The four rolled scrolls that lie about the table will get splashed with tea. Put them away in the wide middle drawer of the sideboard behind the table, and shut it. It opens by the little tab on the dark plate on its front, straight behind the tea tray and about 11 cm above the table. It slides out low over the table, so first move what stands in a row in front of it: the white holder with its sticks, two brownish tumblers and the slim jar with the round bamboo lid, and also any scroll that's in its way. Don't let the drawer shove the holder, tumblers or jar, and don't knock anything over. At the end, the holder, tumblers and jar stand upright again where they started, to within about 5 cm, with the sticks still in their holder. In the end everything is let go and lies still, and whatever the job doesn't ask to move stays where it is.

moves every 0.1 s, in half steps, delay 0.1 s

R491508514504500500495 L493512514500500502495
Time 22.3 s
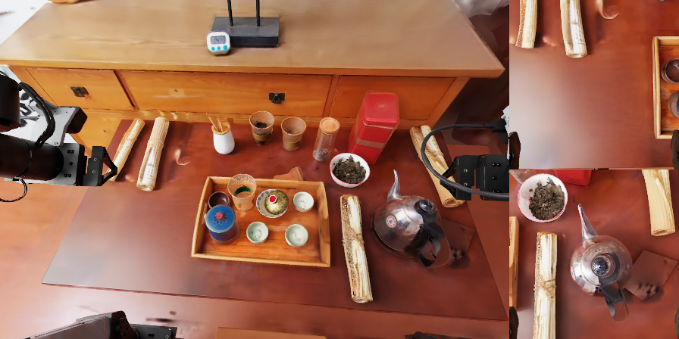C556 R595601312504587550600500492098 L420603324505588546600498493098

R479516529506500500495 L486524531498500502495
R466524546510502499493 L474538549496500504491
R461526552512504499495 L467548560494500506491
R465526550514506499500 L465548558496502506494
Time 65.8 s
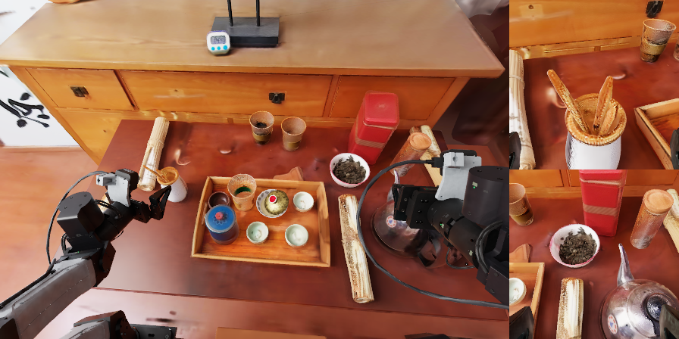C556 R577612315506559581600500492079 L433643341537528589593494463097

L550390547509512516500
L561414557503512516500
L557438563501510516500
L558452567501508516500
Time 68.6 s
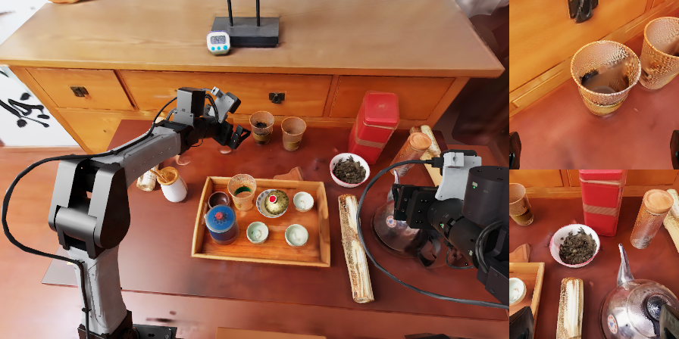C556 R577612315506559581600500492079 L487645392559555560572499430097

L539486512502508498500
L539484510504508498500
L539486510504508498500
L538488508502508498500
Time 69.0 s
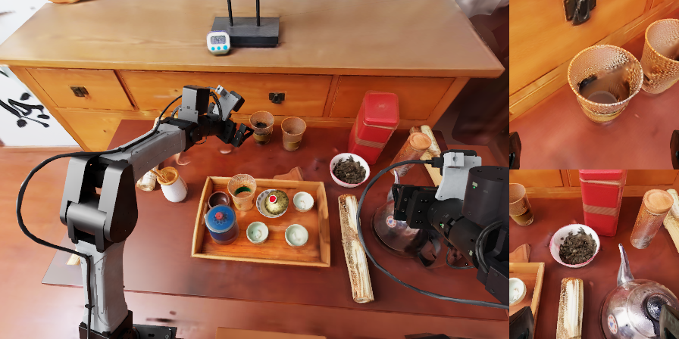C556 R577612315506559581600500492079 L489646394560555558571499429097

L538488508502508498500
L539488510502508498500
L534486506502508498500
L530484502504506498500
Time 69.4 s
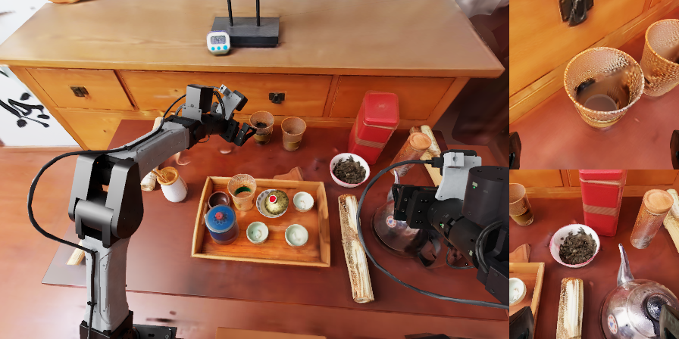C556 R577612315506559581600500492079 L491647396561556557569498428097

L528480499504506498500
L528480499504504498500
L526478499504504498500
L526478499504504498500
L526480499504504498500
L526480499504504498500
L526480499504504498500
L526480499504504498500
L526480499504504498500
L522482501
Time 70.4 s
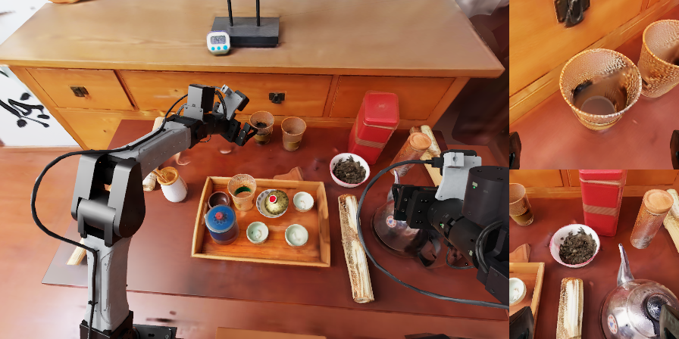C556 R577612315506559581600500492079 L492648396561556556569498427097

L512488501
hold
hold
hold
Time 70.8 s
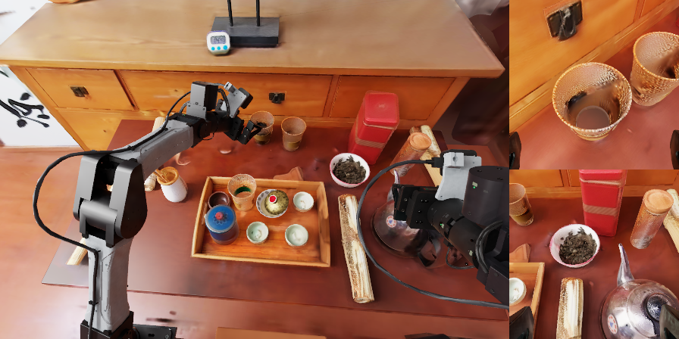C556 R577612315506559581600500492079 L495645396563554556567499426097

hold
hold
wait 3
L496520500
L494540498
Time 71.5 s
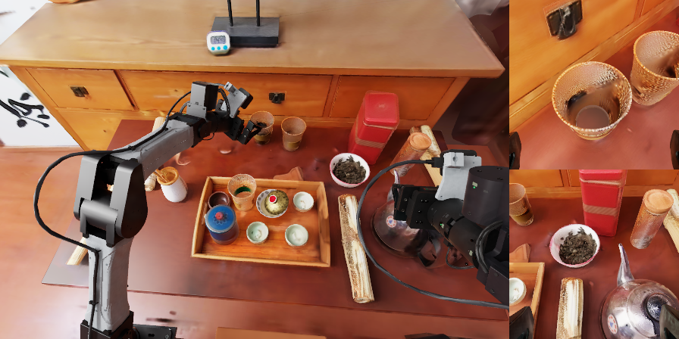C556 R577612315506559581600500492079 L495645396563554556567499426097

L502564502
L506592502494500502500
L521594513490500505500
L533582520490500505500
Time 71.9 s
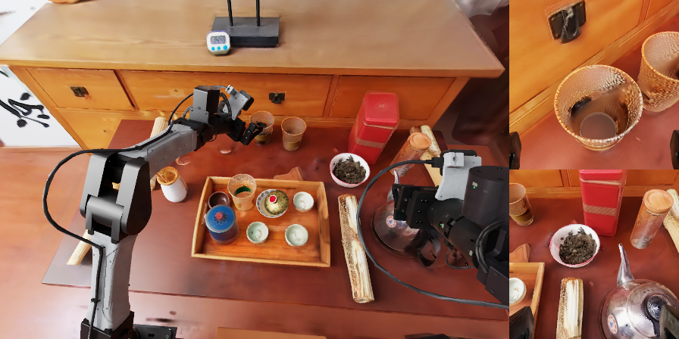C556 R577612315506559581600500492079 L496651399563552558567500426097

L531540518
L529510523
L526498529
L515500525502494500500
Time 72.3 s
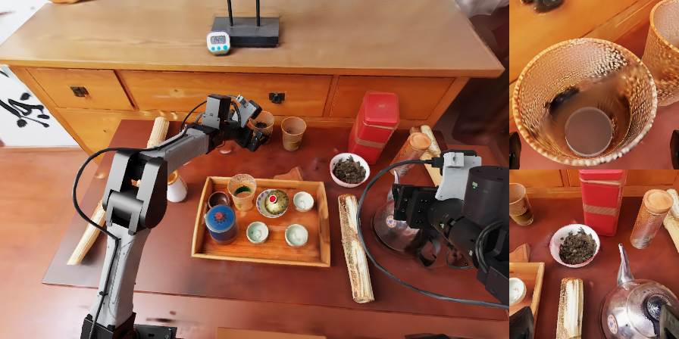C556 R577612315506559581600500492079 L502660401564554554565498424097

L513518517498494502500
L513522517498494502500
L509514516
L509514512
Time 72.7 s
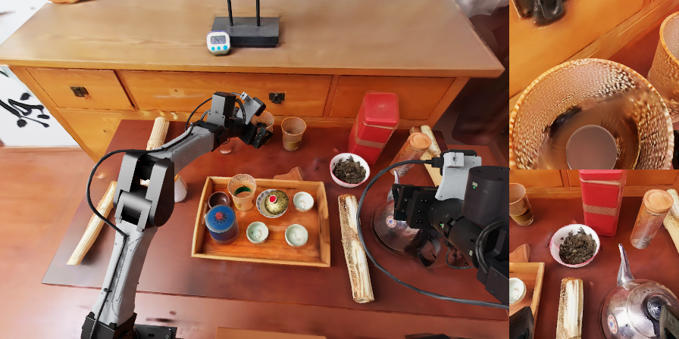C556 R577612315506559581600500492079 L505661404564554555566498425097

L509510512
L507508512
L502508506
L498506504
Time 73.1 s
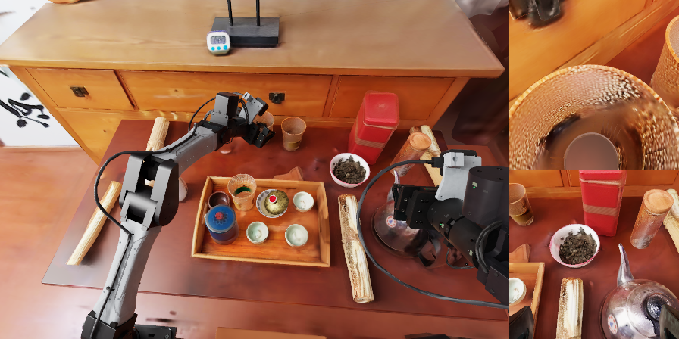C556 R577612315506559581600500492079 L506662406564554555566498425097

L496504504
L496504504
L496504504500496502495
L496504504500496502495
L498504502500496502491
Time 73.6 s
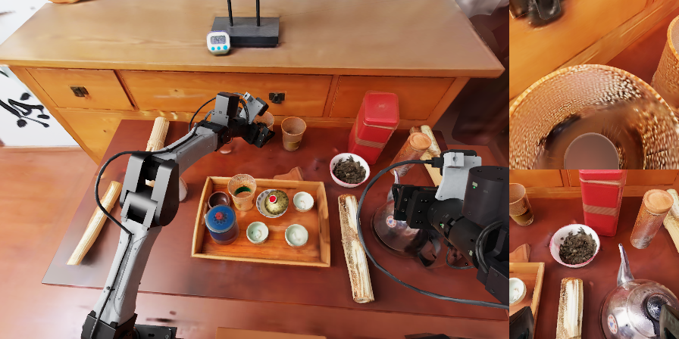C556 R577612315506559581600500492079 L506662406564554555566498425094

L498504502500496502491
L498504502500496502491
L498504502500496502491
L500504500498498502491
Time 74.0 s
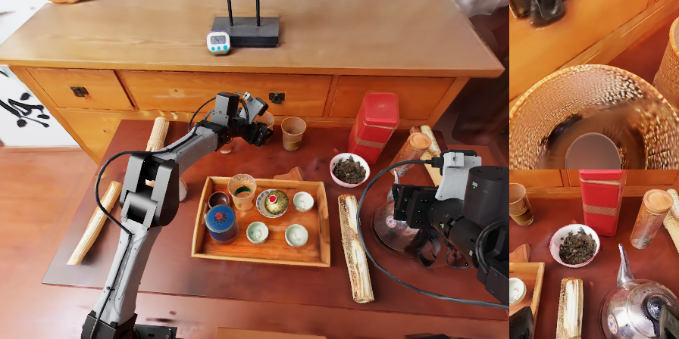C556 R577612315506559581600500492079 L506662406563554555566499425081

L500504500498498502491
L500504502500498502491
L500504502500498500491
L500504502500498500495
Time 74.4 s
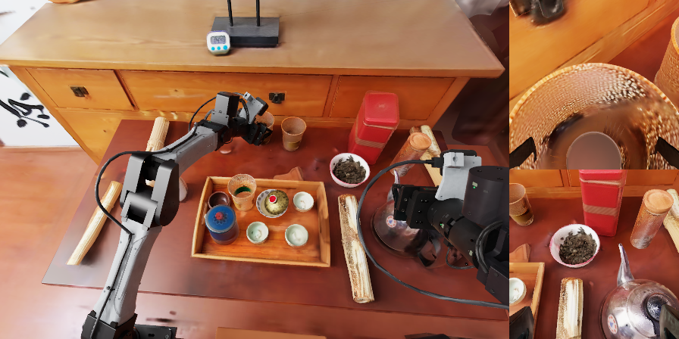C556 R577612315506559581600500492079 L506662406563555555567498425074

L500504500500498500495
L500490500500498502495
L500478500500498502506
L500478502
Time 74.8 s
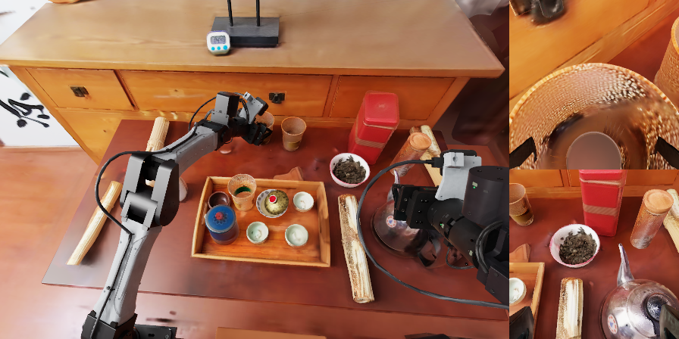C556 R577612315506559581600500492079 L506662406563555555567498426074

L502478504
L502480504
L502478506506498498500
L502480506506498498500
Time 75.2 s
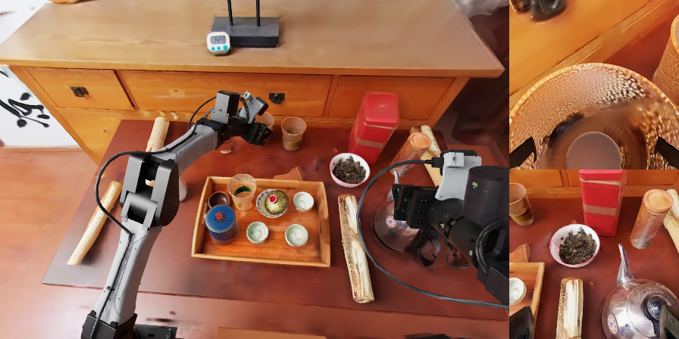C556 R577612315506559581600500492079 L506662406562557554567497426074

L502480504
L502480504
L502480504
L502480504
L502480504
L502482502
L502486500
L502486500
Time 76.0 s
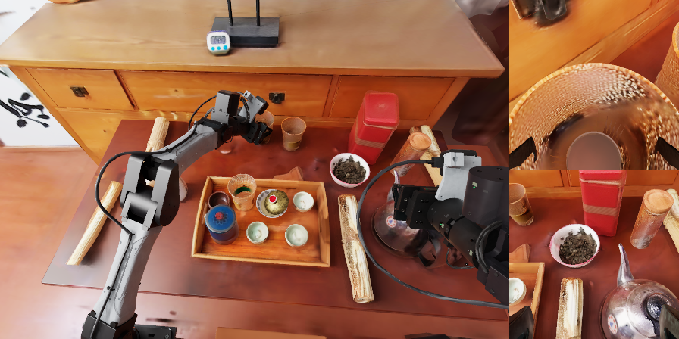C556 R577612315506559581600500492079 L506662406562556555568498426074

L500486500
L500486500
L500486500
L500486500
L500486500
L500486500
L500486500
L500486500
L500486500
L500486500
L500488500
L500488500
L500470498
L498450496
L491420488
L485386483506498500500
L470358463510496497500
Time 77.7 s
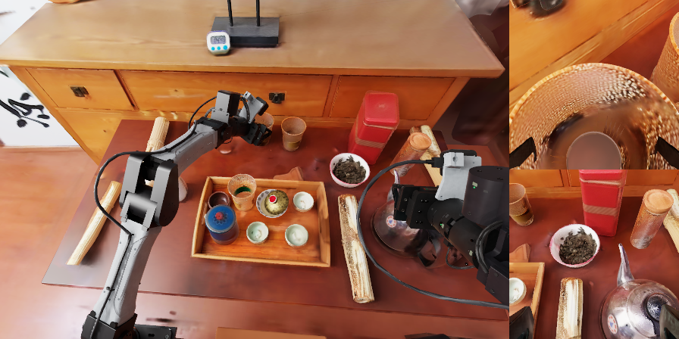C556 R577612315506559581600500492079 L505662405561558554568497426074

L455338448514492497500
L462364462512494495500
L460390464512492495500
L453428452506492500500
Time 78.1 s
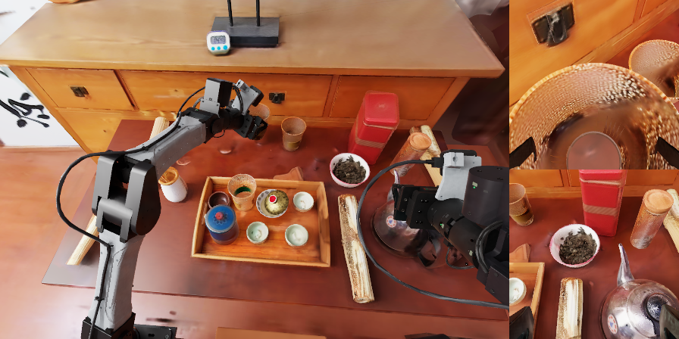C556 R577612315506559581600500492079 L501644397560556556569499428074

L445450439500490502500
L456448458504492500500
L456434458508490498500
L449430451508490498500
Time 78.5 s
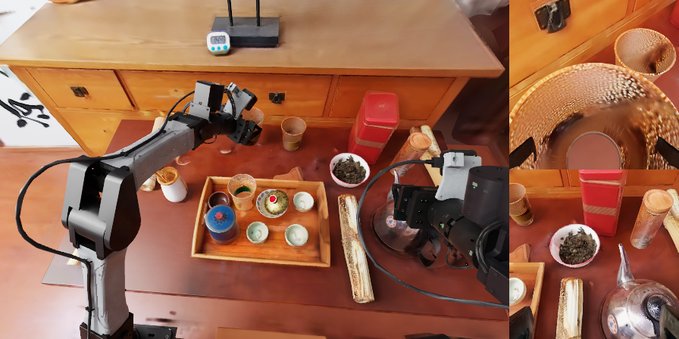C556 R577612315506559581600500492079 L497641389558559556571498429074

L441434437506488500500
L452440456508490498500
L452444456508490498500
L447456449506488500500
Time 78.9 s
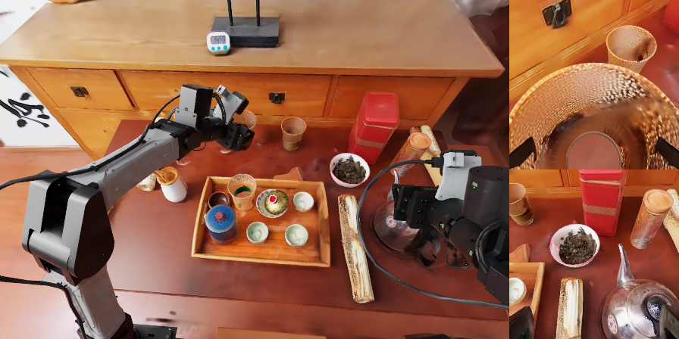C556 R577612315506559581600500492079 L491635379556558559573499431074

L439462435502488500500
L450460455504488500500
L450460455506488500500
L445470445504488500500
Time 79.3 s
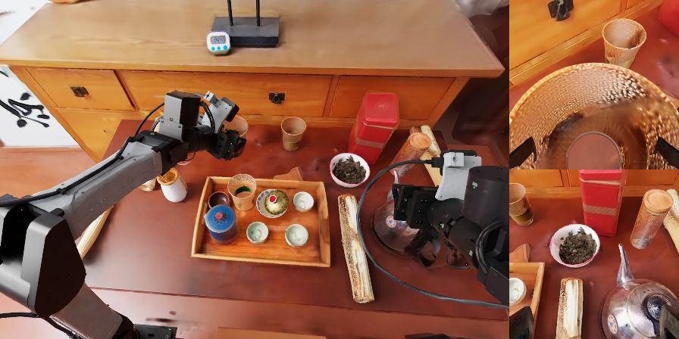C556 R577612315506559581600500492079 L485630368554557562575500434074

L438478433502488500500
L450474453504488500500
L448476453504488500500
L443484447502486500500
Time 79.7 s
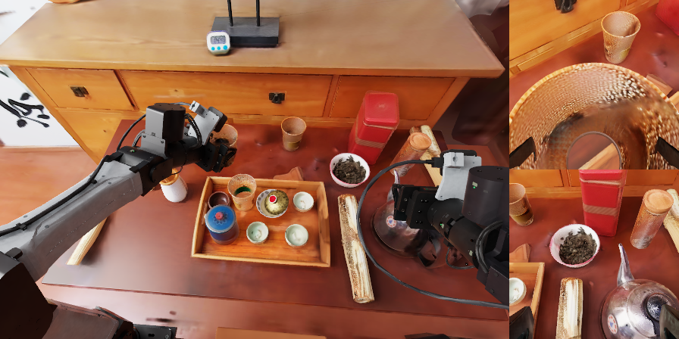C556 R577612315506559581600500492079 L479627358552557564577501437074

L436492433500486500500
L448488453500488500500
L446490455502488500500
L441500451500486500500
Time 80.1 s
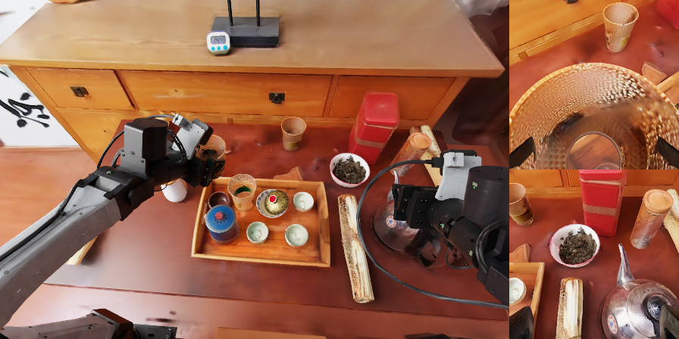C556 R577612315506559581600500492079 L473625348550556566580500440074

L433506437498486502500
L448500455500488502500
L444502459502488500500
L436514457500486500500
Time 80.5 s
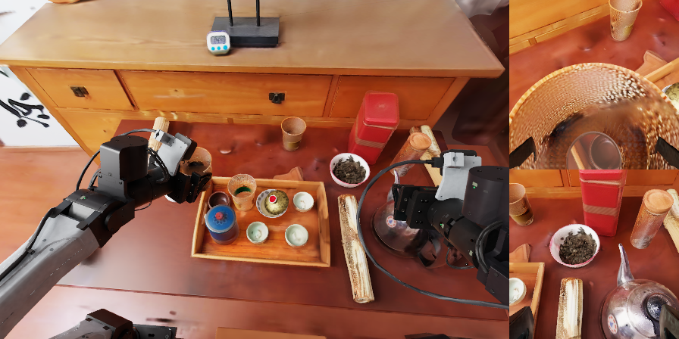C556 R577612315506559581600500492079 L465625338547556569582501443074

L425522446498486500500
L446514461500490500500
L446516469500494500500
L440528471498494500500
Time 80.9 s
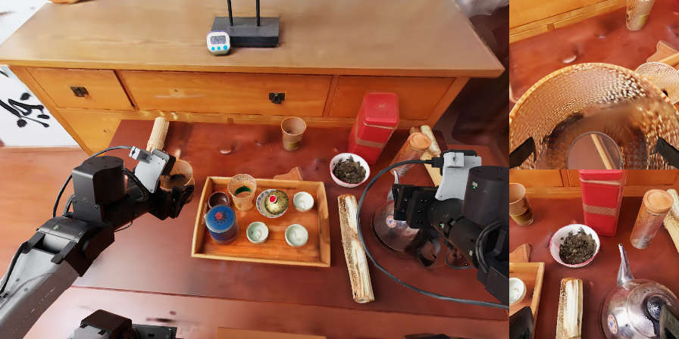C556 R577612315506559581600500492079 L455627331541555573587501450074

L426538464498494500500
L450528471
L453528480500502500500
L449536489500504500500
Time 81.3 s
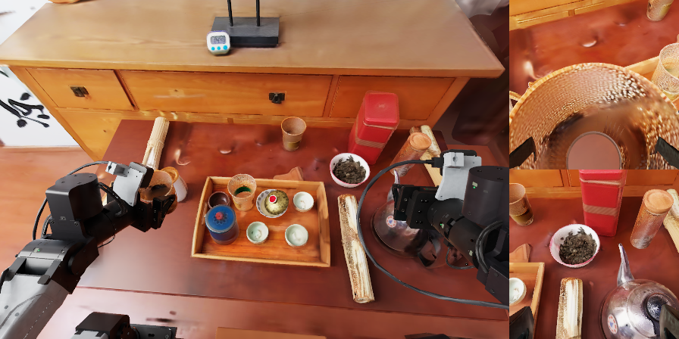C556 R577612315506559581600500492079 L444631327536556575590500457074

L433548489500500500500
L455536490
L462532496502508500500
L458536504504508498500
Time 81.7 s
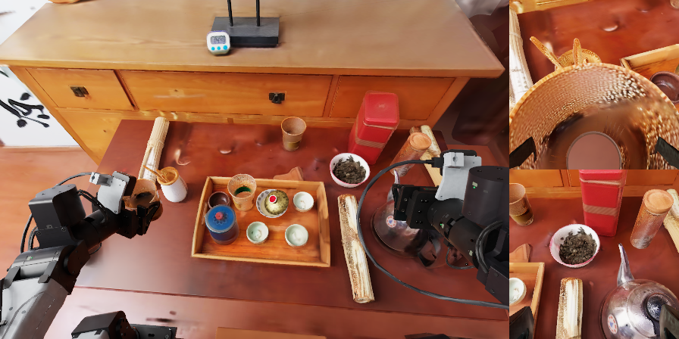C556 R577612315506559581600500492079 L432638326531556577593499463074

L444550507502504498500
L464546500498508498500
L470550502500510498500
L468550508504508498500
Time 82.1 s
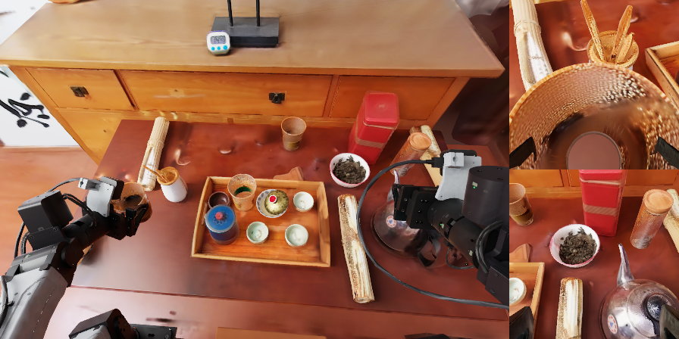C556 R577612315506559581600500492079 L423644328529555578594500465074

L466558506500506496500
L478562499496506494500
L488554499500508494500
L494546496500508496500
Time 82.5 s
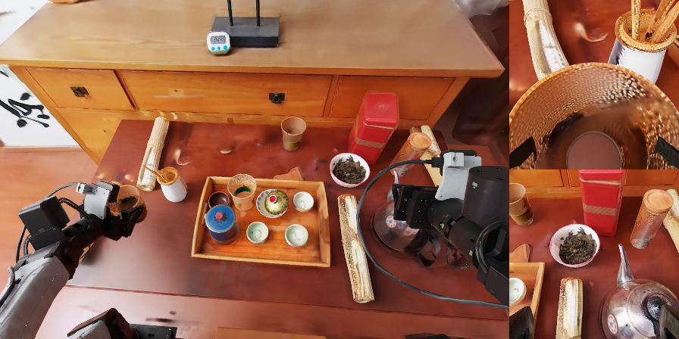C556 R577612315506559581600500492079 L416652330528554579594501466074

L500542492498508494500
L502536492498508494500
L502530494500506496500
L504524492500506496500
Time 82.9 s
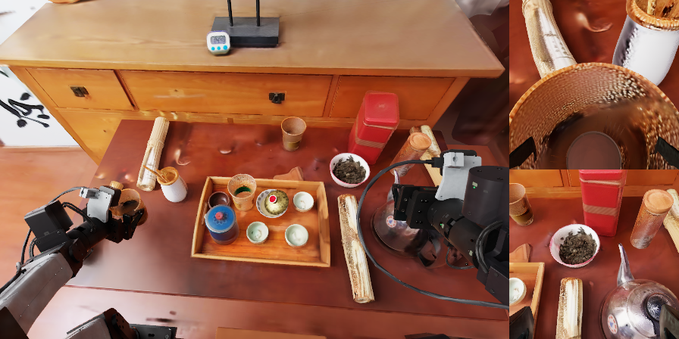C556 R577612315506559581600500492079 L415658331528554579594501466074

L506524492500506494500
L506524492498506494500
L505524490498506494500
L505518490498506494500
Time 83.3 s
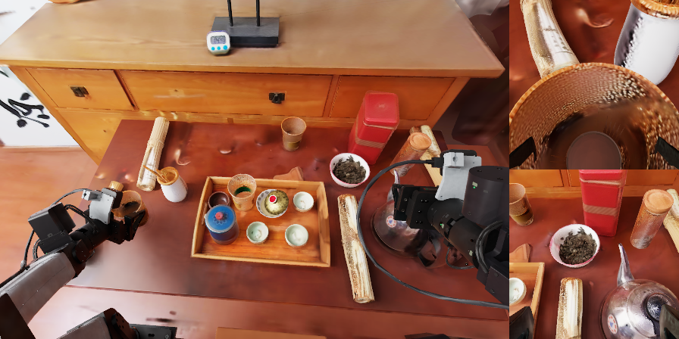C556 R577612315506559581600500492079 L415660331529554579594501466074

L506512492500504496500
L508510492500504496500
L508508492500504494500
L508508492498504494524
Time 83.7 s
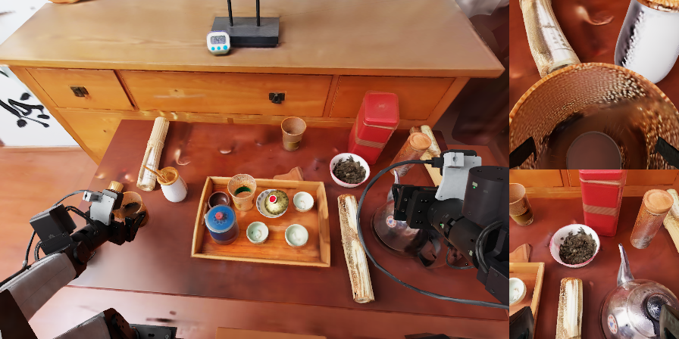C556 R577612315506559581600500492079 L414661331529554579594501465074

L506506492498504494524
L506508492498504494513
L506508492498504496500
L504510492498504496500
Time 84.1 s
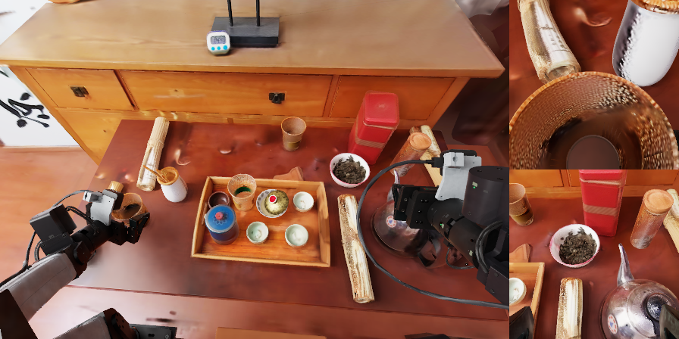C556 R577612315506559581600500492079 L415661331530554579594501465097

L504510492
L499510490
L495510488
L495510488
